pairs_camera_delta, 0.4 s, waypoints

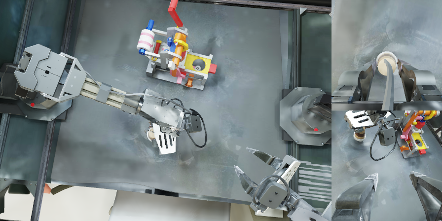R 201 127 662, -58 -49 65, 49 -85 -21, 50. L -42 75 844, -27 23 93, -16 -97 19, 36. Camera 919, 1 -19 -98

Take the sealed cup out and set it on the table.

R: position x=+50 y=-32 z=+11 rotation rx=-13.3 ry=+11.4 rz=-9.7 grip=-1 | L: position x=+2 y=-1 z=+4 rotation rx=+0.8 ry=-0.4 rz=-0.2 grip=-36
